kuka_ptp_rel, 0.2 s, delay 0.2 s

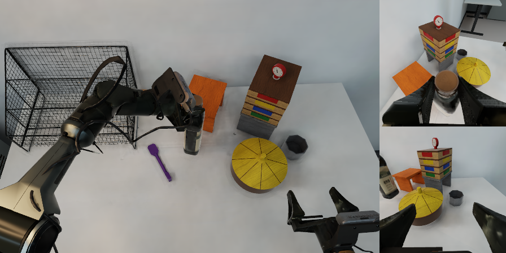R joints 0 -2 3 3 17 -2, 184 -288 164, 97 3 -25, 3 -100 -3, 100. L joints -21 103 -88 -61 51 79, 391 -18 264, 27 -80 -53, -95 -32 0, 34. Camera 25 15 792, 50 -3 -87, -5 -100 0

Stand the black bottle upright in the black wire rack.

L: PTP_REL {A1 -0.25, A2 -3.63, A3 -4.24, A4 12.82, A5 0.54, A6 -17.27}
L: GRIP(0.0)
